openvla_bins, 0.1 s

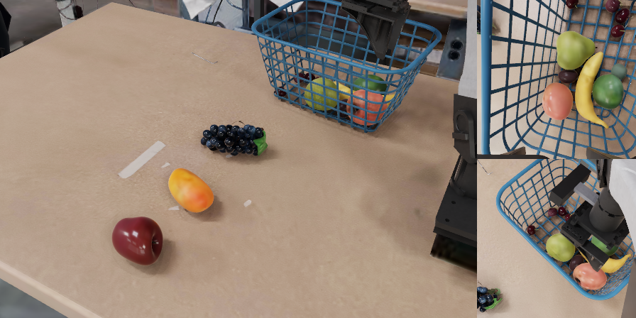R 282 -210 945, -17 83 53, 48 -40 78, 74. Camera 605, -1 -78 -63

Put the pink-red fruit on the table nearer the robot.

129 130 129 128 128 128 254
